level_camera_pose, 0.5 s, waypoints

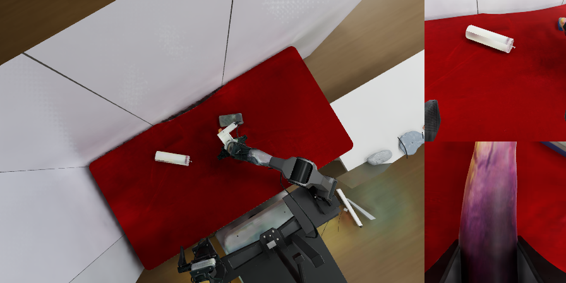R 88 1364 60, -10 98 14, 79 -1 61, 36. L -63 1149 -344, -24 52 82, 95 -5 31, 100. Camera 1423, 0 100 6, 100 0 0
R522841265490598514579499561036 L484787164476552582595495531100

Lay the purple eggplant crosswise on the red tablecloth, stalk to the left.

R535838248485599506530499595031
